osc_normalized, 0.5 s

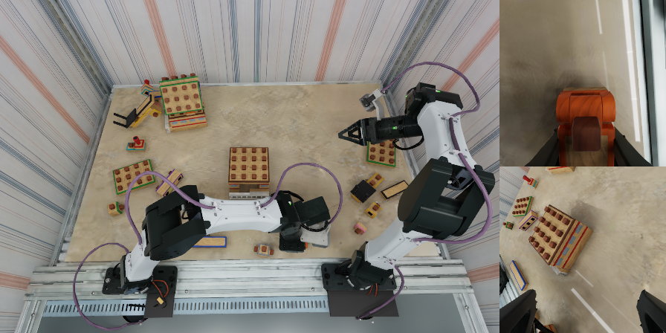R 340 -278 216, 27 76 -59, 50 -63 -59, 69. L 99 -138 24, -3 -25 -97, -99 13 0, 31. Camera -113 -6 845, 49 0 -87, -2 -100 -1

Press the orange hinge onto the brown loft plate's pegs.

[0.000, 0.000, 0.000, 0.000, 0.000, 0.000, -0.54, 0.122, 0.068, 0.238, 0.091, 0.033, -0.027, 1.00]
